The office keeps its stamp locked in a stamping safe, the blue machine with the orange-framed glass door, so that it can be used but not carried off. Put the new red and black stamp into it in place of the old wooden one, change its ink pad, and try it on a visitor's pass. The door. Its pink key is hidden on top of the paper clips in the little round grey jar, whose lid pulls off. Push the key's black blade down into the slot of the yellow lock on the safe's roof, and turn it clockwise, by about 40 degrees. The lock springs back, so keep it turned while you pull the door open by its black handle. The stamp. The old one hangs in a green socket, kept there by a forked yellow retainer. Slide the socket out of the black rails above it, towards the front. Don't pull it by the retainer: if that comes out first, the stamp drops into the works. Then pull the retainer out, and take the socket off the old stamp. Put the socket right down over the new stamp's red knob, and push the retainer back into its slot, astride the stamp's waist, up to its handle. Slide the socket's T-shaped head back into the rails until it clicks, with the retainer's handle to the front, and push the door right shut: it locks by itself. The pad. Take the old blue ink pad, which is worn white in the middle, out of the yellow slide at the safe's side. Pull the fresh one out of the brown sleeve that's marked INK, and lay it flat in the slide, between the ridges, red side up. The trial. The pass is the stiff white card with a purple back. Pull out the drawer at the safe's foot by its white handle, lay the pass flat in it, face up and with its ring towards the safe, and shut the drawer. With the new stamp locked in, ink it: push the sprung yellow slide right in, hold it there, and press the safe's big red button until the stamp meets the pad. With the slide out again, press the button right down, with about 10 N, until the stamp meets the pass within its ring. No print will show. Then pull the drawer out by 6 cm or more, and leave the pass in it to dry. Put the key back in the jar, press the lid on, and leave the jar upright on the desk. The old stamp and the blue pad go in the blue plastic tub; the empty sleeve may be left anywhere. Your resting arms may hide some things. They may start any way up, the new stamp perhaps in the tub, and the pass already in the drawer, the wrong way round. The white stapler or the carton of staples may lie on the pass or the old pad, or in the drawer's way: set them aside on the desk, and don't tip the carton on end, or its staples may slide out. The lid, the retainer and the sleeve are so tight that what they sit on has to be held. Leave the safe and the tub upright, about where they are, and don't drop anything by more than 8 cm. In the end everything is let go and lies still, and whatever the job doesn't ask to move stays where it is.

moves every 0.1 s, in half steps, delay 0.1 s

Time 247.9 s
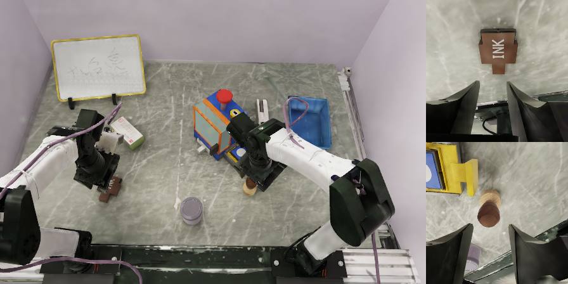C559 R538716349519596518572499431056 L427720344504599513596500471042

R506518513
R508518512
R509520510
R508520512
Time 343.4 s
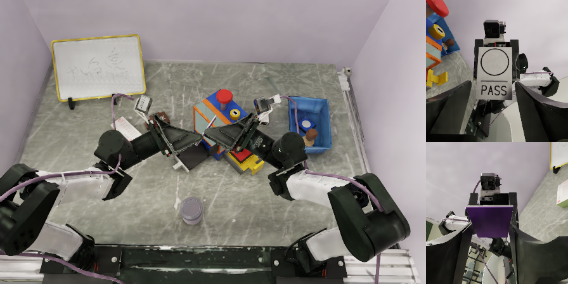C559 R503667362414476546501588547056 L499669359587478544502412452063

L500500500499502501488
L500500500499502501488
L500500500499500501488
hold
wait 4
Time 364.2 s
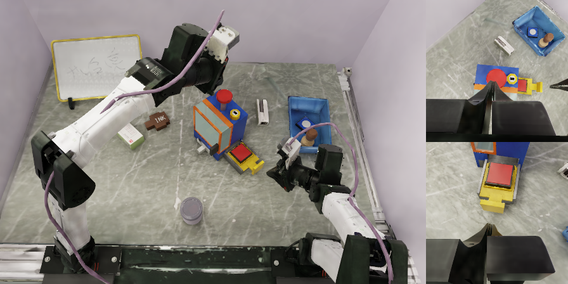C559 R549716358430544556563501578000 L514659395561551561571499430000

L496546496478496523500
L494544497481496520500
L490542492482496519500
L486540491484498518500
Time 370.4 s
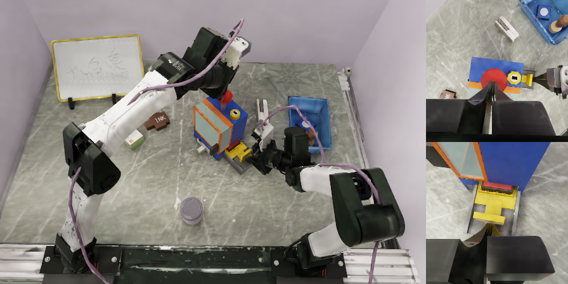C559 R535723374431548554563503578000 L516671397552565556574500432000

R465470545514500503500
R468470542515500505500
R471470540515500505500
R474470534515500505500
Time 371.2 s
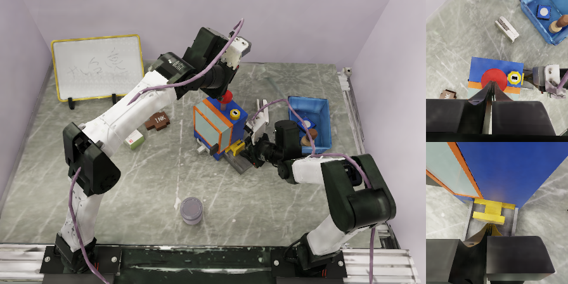C559 R530723379432549555563502577000 L516671397552565556574500432000

R477468532514500506500
R482468528514500506500
R483468523515500505500
R483468523515500505500
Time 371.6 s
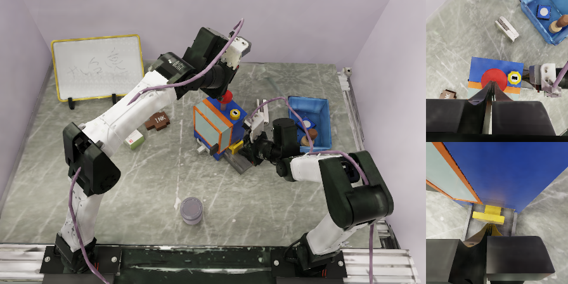C559 R529723380432549554563503577000 L516671397552565556574500432000

R483468523515500505500
R483468523515498505500
R486470521514498503500
R489474518511498503500
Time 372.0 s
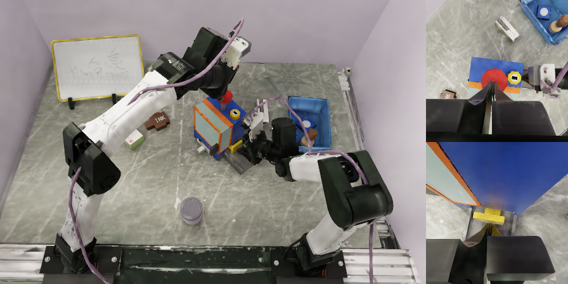C559 R528722382432547556564501577000 L516671397552565556574500432000

R492480512508498503500
R494482511508498503500
R494482511508498503500 L500514500499500501500
R494482511508498503500 L500526500497500503500
R494482511508498503500 L495546494490500509500
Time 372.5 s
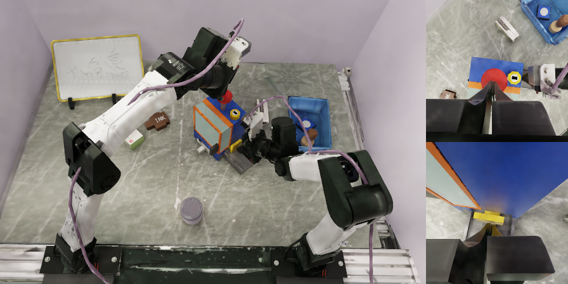C559 R528722382432547556564501577000 L516672397551565556574500432000

R494482511508498503500 L492554491484500515500
R494482511508498503500 L491560490478500520500
R494482511508498503500 L485574487472500526500
R494482511508498503500 L485580484472500526500
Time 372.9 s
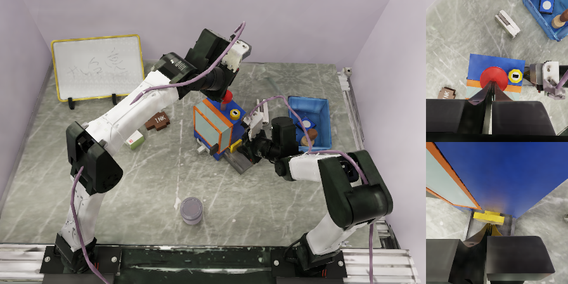C559 R528722382432547556564501577000 L516674397549569554574500432000

R494482511508498503500 L480588478470500527500
R494482511508498503500 L477590475470500527500
R494482511508498503500 L476590473469500528500
R494482511508498503500 L474592472469500528500
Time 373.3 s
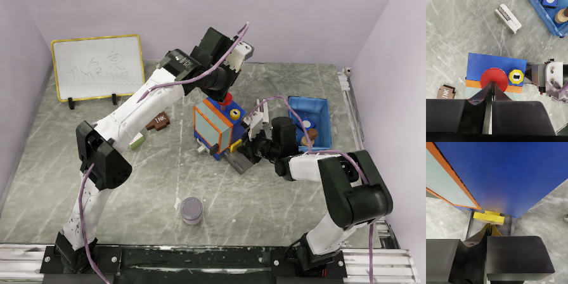C559 R528722382432547556564501577000 L517677397547573550574500432000

R494482511508498503500 L474590469469500528500
R494482511508498503500 L472592469469500528500
R494482511508498503500 L470596468468500530500
R494482511508498503500 L470602468466500531500
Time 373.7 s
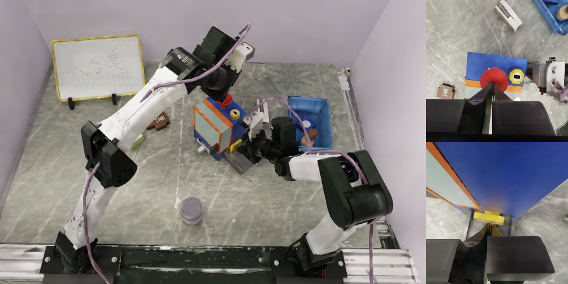C559 R528722382432547556564501577000 L517677397545574549573500432000

R494482511508498503500 L470602468466500531500
R494482511508498503500 L470602468468500530500
R494482511508498503500 L470600468469500528500
R494482511508498503500 L470600468469500528500
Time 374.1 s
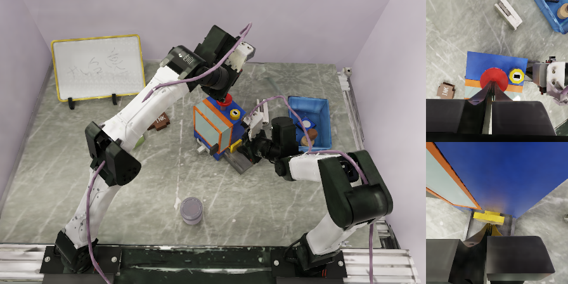C559 R528722382432547556564501577000 L517678397545575548573500432000

R494482511508498503500 L470600468469500528500
R494482511508498503500 L470600468469500528500
R494482511508498503500 L470600468469500528500
R494482511508498503500 L470600468469500528500
R494482511508498503500 L470600468469500528500
R494482511508498503500 L473594468472500526500
R494482511508498503500 L474588469473500524500
R494482511508498503500 L473582470475500523500
R494482511508498503500 L474578472478498520500
R494482511508498503500 L476572473479500519500
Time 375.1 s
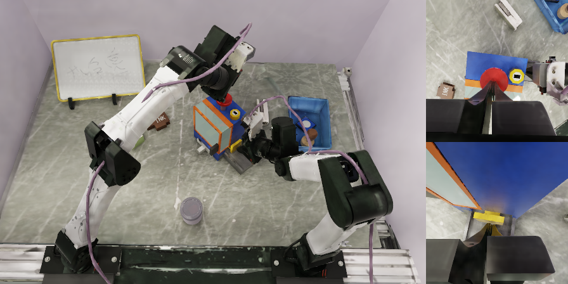C559 R528722382432547556564501577000 L517678397545575548573500432000

R494482511508498503500 L477566475481500518500
R494482511508498503500 L478560476482500516500
R494482511508498503500 L478554476484500515500
R504482499508498503500 L480548478485500513500
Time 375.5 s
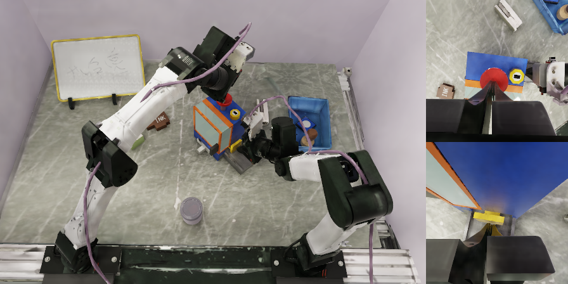C559 R528722382432547556564501577000 L517677397546574549573500432000

R515482487508498503500 L481542479487500512500
R530484470508498503500 L482536481490500509500
R543484452508498503500 L484530482491500508500
R548490443504498502500 L485524484493500507500
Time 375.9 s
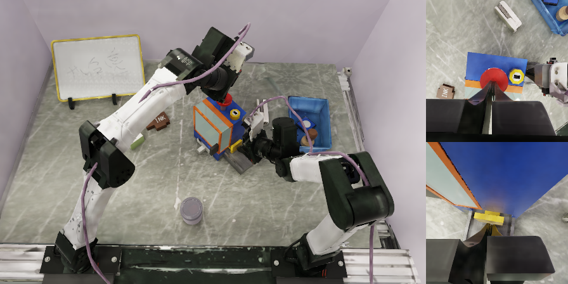C559 R529720381431545557564500577000 L517677397546573550573500432000

R545506440 L487520485494500505500
R538522438494496497500 L488514487496500504500
R535534435489494497500 L489508488497500503500
R534540434487494495500 L491502490499500501500
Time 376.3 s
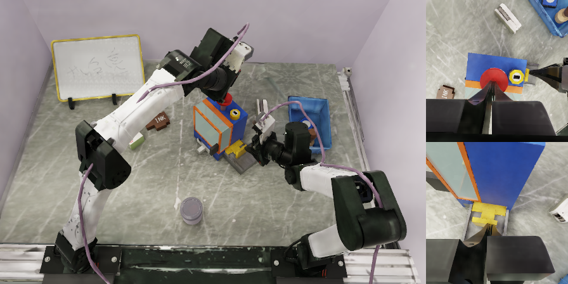C559 R534715378431539561565495576000 L516676397548572551573500432000

R534540434485496495500 L492498491500500500500
R531542433485496495500 L493494493503500497500
R533544432482496495500 L495488494504500496500
R530550429479496495500 L496484496504500496500
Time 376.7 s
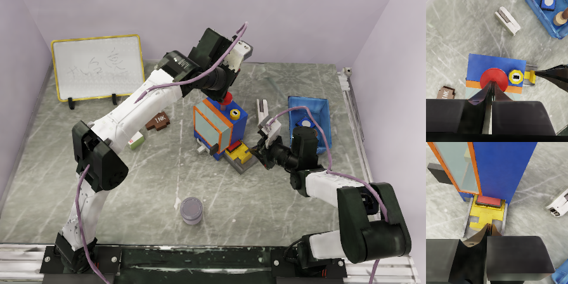C559 R538713375431536562564492576000 L516675397549570553574500432000

R530556426476496495500 L497480497506500495500
R527556426475496496500 L500478497506500495500
R526558428475496496500 L500476500507500493500
R524558429476496498500 L501478501507500493500
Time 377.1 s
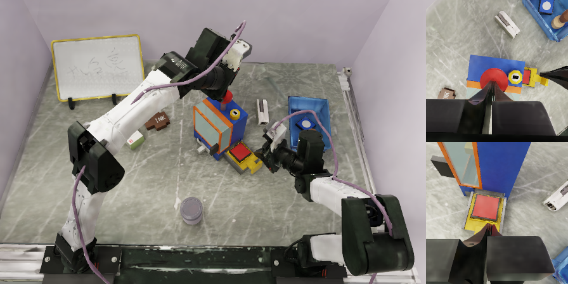C559 R541713373431536563565491576000 L516674397550568554574500432000

R523558427475496499500 L500478500506500495500
R523558427475496499500 L500478500506500495500
R520556430475496499500 L499478499506500495500
R519556429475494499500 L499478499504500496500
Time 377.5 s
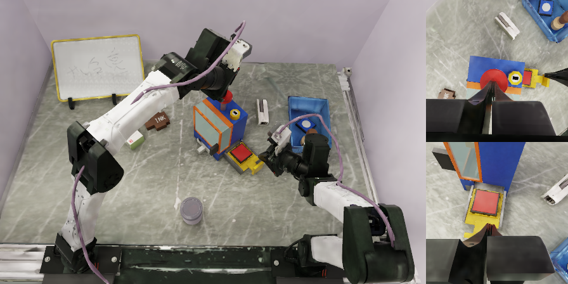C559 R544713370432536563565491576000 L517674397550567554574500432000

R517558427475494499500 L499478499504500496500
R514558430475496499500 L499480499
R513558431475496499500 L499480499
R513558431473496500500 L499480499
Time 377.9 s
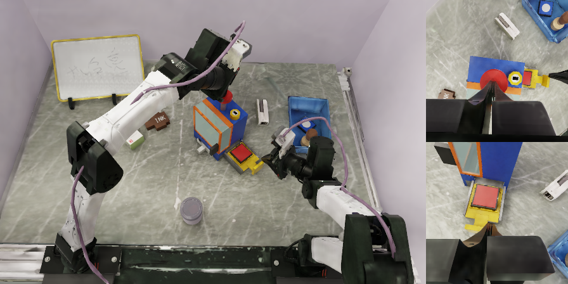C559 R546713368431537563564490576000 L517673397551567555574500432000

R516558431473496500500 L500484500
R511558433473496500500 L501492501
R504558436473494500500
R500558441473494500500
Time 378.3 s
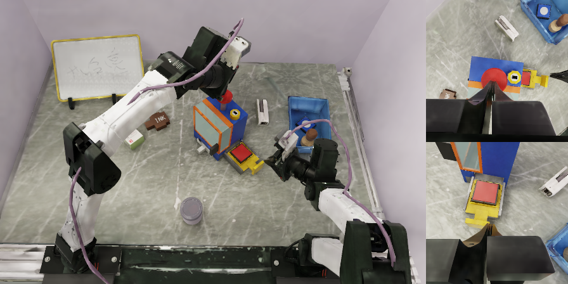C559 R547713366432537563564490576000 L516671397551566555573500432000

R500558443472496502500
R501556445473496503500
R501554445474498502500
R501550450476498503500
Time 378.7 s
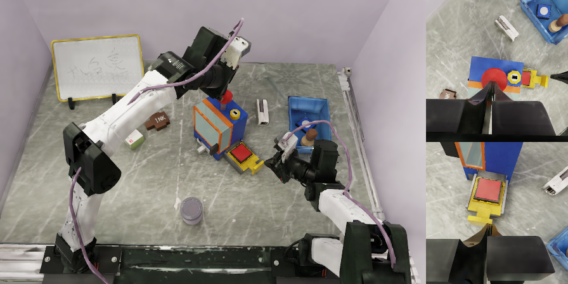C559 R548715364431539561564493577000 L516671397551565555573500432000

R499536463482498501500
R500520479487498501500
R499510487493500501500
R499506493
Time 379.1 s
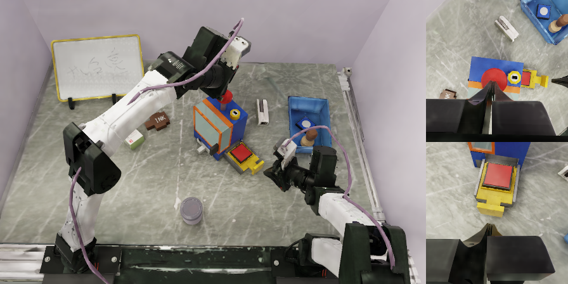C559 R547719360430543558563498578000 L516671397552565555573500432000

hold
hold
L501504501
L500506500
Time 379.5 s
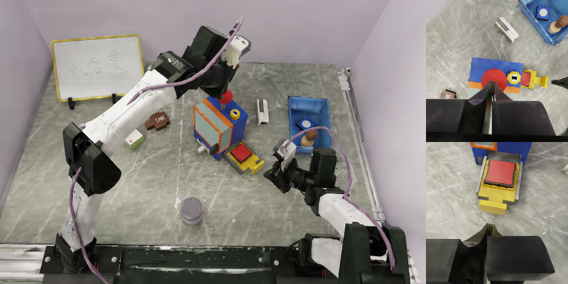C559 R547720359430544557563499578000 L516670397552565556574500432000

L500508500
L500508500
L500508500
L500508500
R500496503 L500508500
R500496503 L500508500
R500496503 L500508500
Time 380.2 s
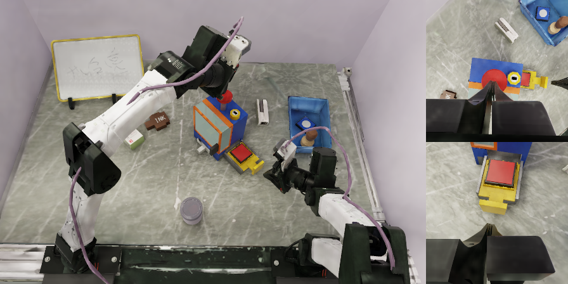C559 R547720359430544557563500577000 L517670397552565556574500432000

L500508500
L500508500
L500508500
L500508500
R500486503 L499522499
R501474501 L499538499496500504500
R501460501 L493556493488500511500
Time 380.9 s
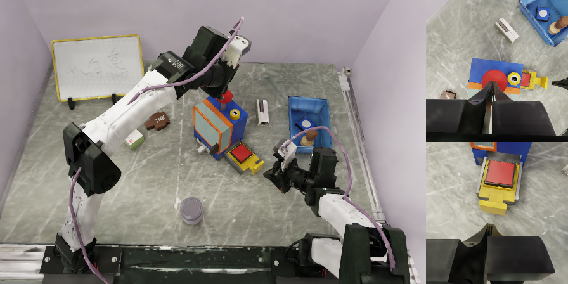C559 R547719359430543558563499577000 L517674397551566555574500432000

R503452503 L489554488484500515500
R501440504 L484570482476500522500
R501438501493500498500 L478592476469500528500
R500438497492500500500 L472612469462500535500
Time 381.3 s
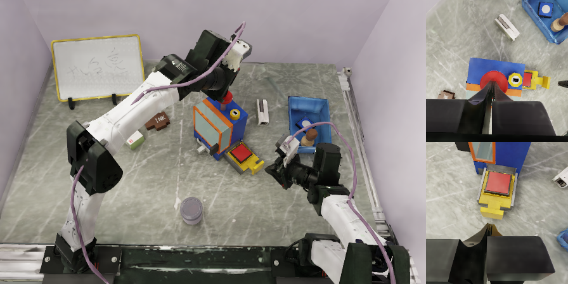C559 R547712360430541559563496577000 L517675398551567555574500432000

R500442494490500498500 L466622463457500539500
R500462492489500499500 L465614462460500536500
R502474490489500499500 L462616459460500536500
R502482490490500498500 L460612456460500536500
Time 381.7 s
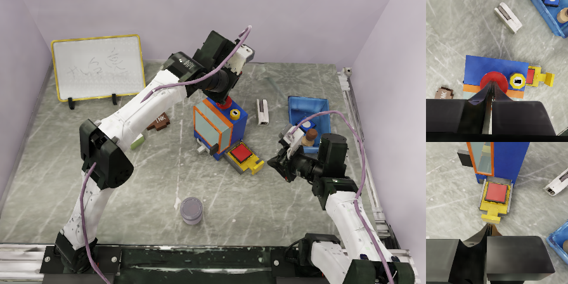C559 R547703360430542559563497577000 L518681398546574549573500432000

R500482494493500498500 L458608454460500536500
R500478497 L458608454462500535500
R501478501 L455604451462500535500
R501484501 L457606450462500535500
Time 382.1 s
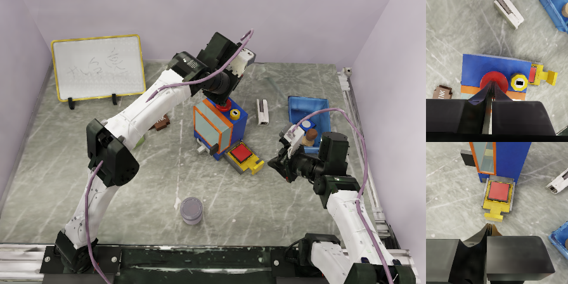C559 R547702359430543558563499577000 L518684398544576547573499432000

R503486503 L456612448460500536500
R503488503 L453616448459500538500
R503486503 L451622447457500539500
R501486504 L451622447457500539500
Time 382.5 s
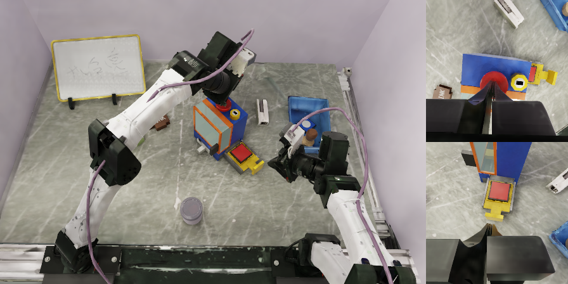C559 R547702359430543557563499577000 L518684398544577547573499432000

R501488504 L451620447459500538500
R501496501 L451620447459500538500
L451620447459500538500
R501504499 L451620447459500538500
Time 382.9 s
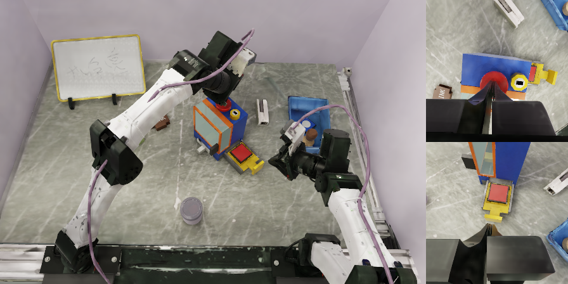C559 R548700359431543557563499577000 L518684398543577546573499432000

L451620447459500538500
L451620447460500536500
L453620446460500536500
L453620446460500536500
L454618447460500536500
L453616448460500536500
L454608450463500534500
L455602451466500531500
L457592453469500528500
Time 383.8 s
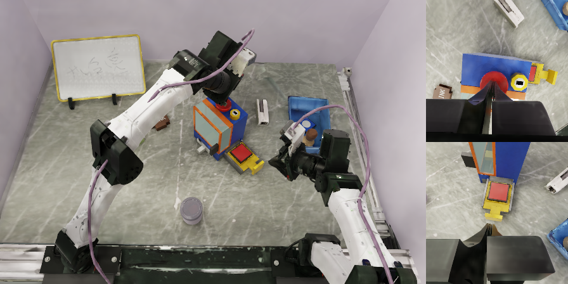C559 R548700359431544557563499577000 L518684398543577546573499432000

L460580456472500526500
L461570457473500524500
L462564459475500523500
L464554460478500520500
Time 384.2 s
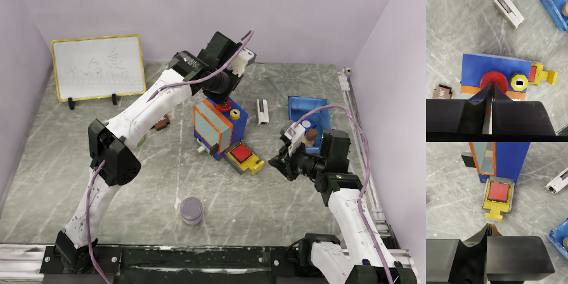C559 R548700359431544557563499577000 L518684398544577547573499432000

L466544460481500518500
L466536463484500515500
L468526465485500513500
L470518468488500511500
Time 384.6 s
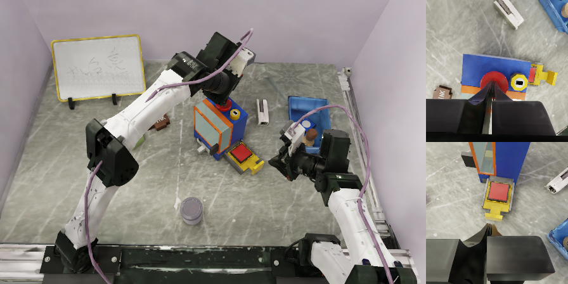C559 R548700359431544557563499577000 L518683398545575548573499432000

L472508469490500509500
L473502470493500507500
L476496473494500505500
L477490475496500504500
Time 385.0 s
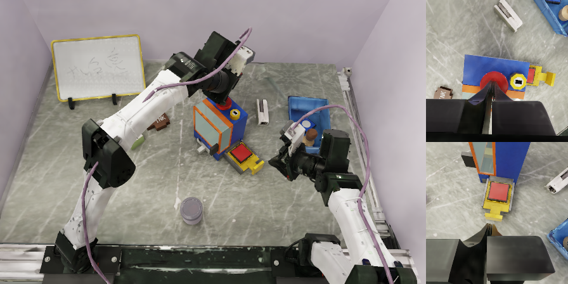C559 R548700359431544557563499577000 L518681398547573550573499432000

L481486477497500503500
L481482479500500503500
L484478482501500499500
L484472485503500497500
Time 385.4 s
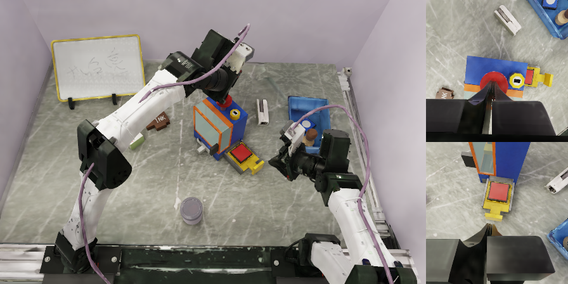C559 R548700359431544557563499577000 L517678398548571551573499432000

L486468488504500496500
L487454485509500495534
L487440482510500493534
L469422466507500493528
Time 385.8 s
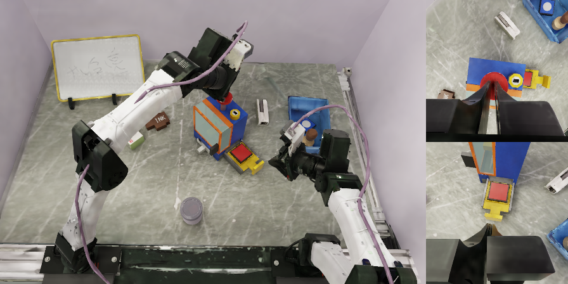C559 R548700359431544557563499577000 L517674398550567554574500432032

L454406450504500496500
L438424438507502493500
L425448430508502490500
L429490437510504488500
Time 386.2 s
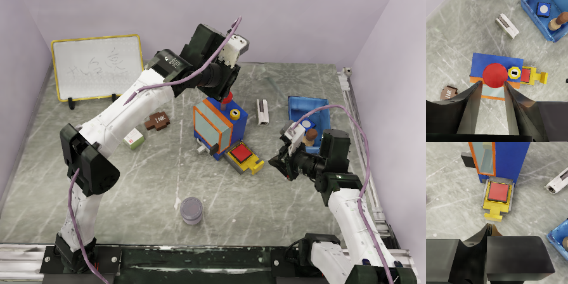C559 R548700359431544557563499577000 L511670391550568554574500432034

L449506460518506481500
L468524480524508476500
L478536485525510474500
L495506494524510478500
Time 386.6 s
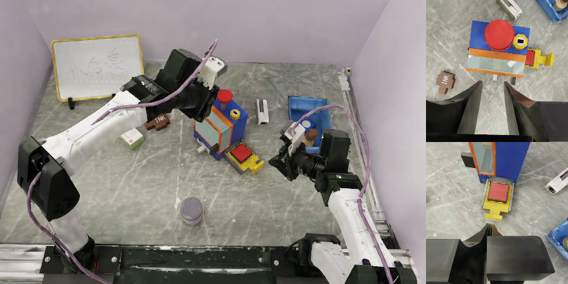C559 R548700359431544557563499577000 L501681384552565555573498432034

L499494496527510476500
L500490494530510473500
L488514484527510476500
L488524484525510480500
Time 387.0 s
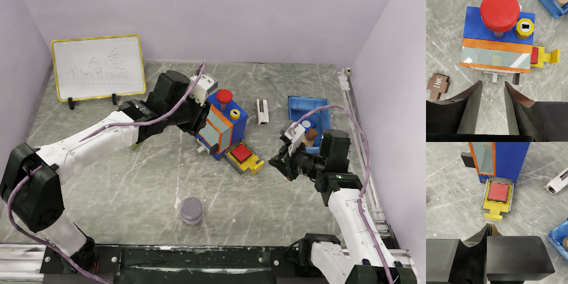C559 R548700359431544557563499577000 L498690381558559557571497430034

L496520493525510480500
L499520496525510480500
L500526497525510480500
L499528499525510480500
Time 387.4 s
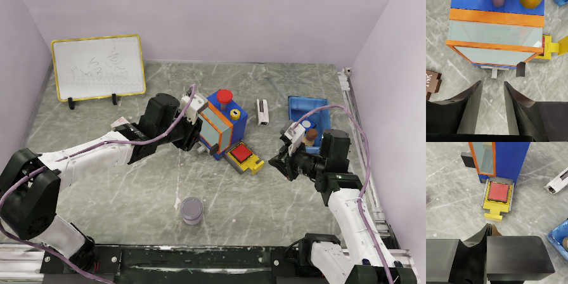C559 R548700359431544557563499577000 L496702378562554558570497428034

L503528500523510481500
L506532503522510483500
L507538505521508484500
L506546503516508488500
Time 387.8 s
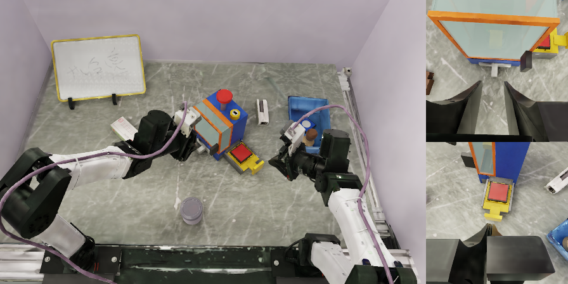C559 R548700359431544557563499577000 L494710377565547559568498427034

L506530503515506489500
L508514506516506491500
L507506507516506491500
L506510503515506492500
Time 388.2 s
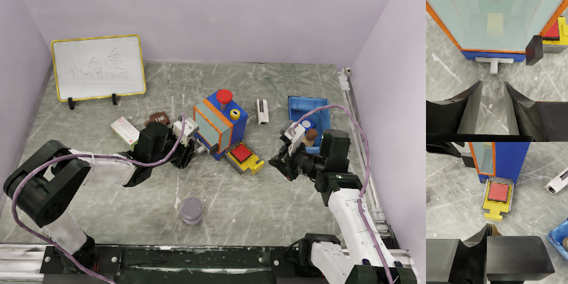C559 R548700359431544557563499577000 L494718377568542560567499426034

L501516499509506495500
L501510499509506495500
L503506500509506495500
L503506500507506496500
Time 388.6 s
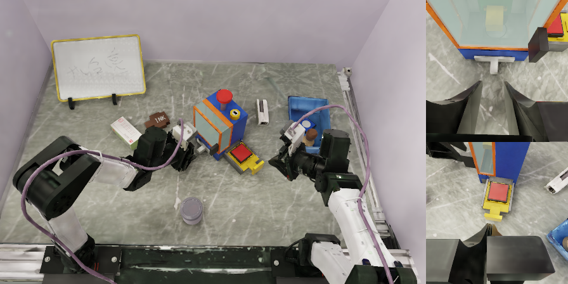C559 R548700359431544557563499577000 L494722377569540561567499425034

L501510499506504497500
L500512497506504497500
L499508496506504497500
L499504496504504499500
